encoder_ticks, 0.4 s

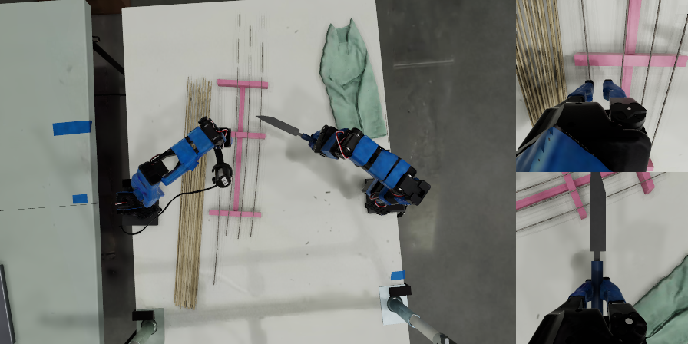R joints 40 -6 2 76 -76, 149 -133 110, 18 24 -95, 89 -45 6, 15. L joints -37 35 -30 84 -36, 154 104 47, 2 -3 -100, -5 -100 3, 18. Camera 27 24 809, 6 -1 -100, -2 -100 1
2499,1984,2076,2912,1184,15,1624,2443,1704,3008,1634,18

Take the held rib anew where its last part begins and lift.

2499,1984,2076,2912,1184,0,1614,2471,1660,3026,1627,19
